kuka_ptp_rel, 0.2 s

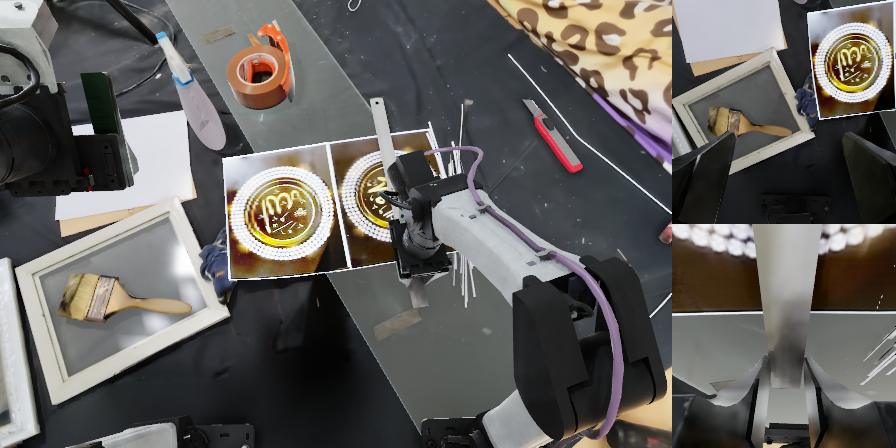R joints 17 104 63 -49 0 11, 262 -143 26, 1 -1 -100, 11 -99 1, 27. L joints 6 88 121 -83 3 4, 309 257 366, 65 2 -76, 2 -100 -1, 87. Camera 77 2 762, 37 -1 -93, -3 -100 0

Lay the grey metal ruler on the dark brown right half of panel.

R: PTP_REL {A1 -0.07, A2 0.36, A3 -1.03, A4 1.70, A5 -0.09, A6 0.14}
R: GRIP(0.0)
